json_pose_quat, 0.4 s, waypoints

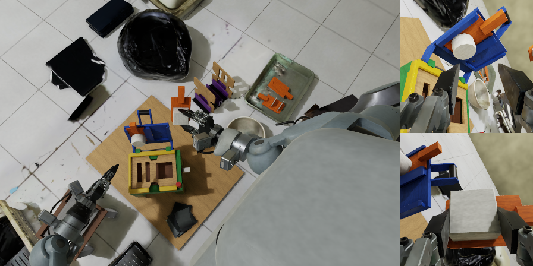R 380 -146 400, 95 15 -28, 31 -45 84, 48. L 448 113 319, 25 -93 -26, -42 -35 84, 42. Camera 123 51 1200, 21 -23 -95, -75 -67 0
{"right": {"position": [0.380, -0.146, 0.400], "rotation": [0.264, 0.656, 0.455, 0.540], "gripper": 0.048}, "left": {"position": [0.448, 0.113, 0.319], "rotation": [0.561, 0.788, -0.104, 0.232], "gripper": 0.042}}

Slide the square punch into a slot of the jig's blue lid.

{"right": {"position": [0.437, -0.079, 0.373], "rotation": [0.411, 0.535, 0.519, 0.525], "gripper": 0.004}, "left": {"position": [0.447, 0.112, 0.318], "rotation": [0.560, 0.788, -0.104, 0.232]}}
